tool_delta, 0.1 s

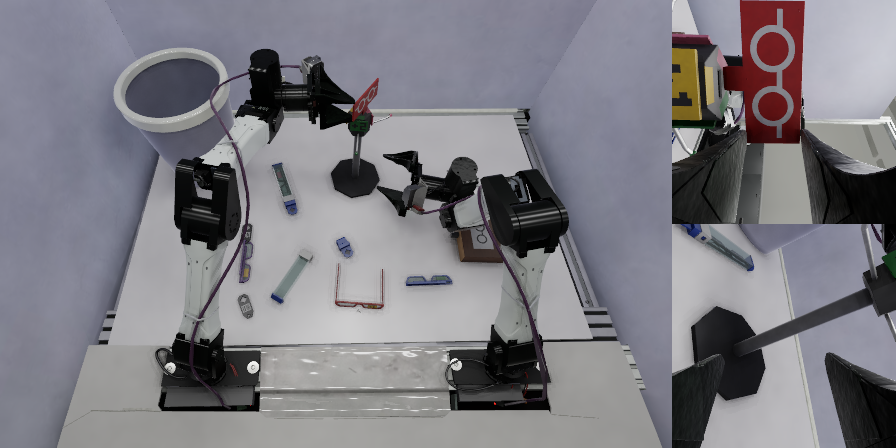R 120 741 562, -97 1 22, 11 -86 50, 85. L 29 561 602, 100 1 4, 1 -100 3, 43. Camera 851, 0 87 49, 100 0 0

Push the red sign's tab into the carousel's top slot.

R500500500500500500501 L501503494501499500457
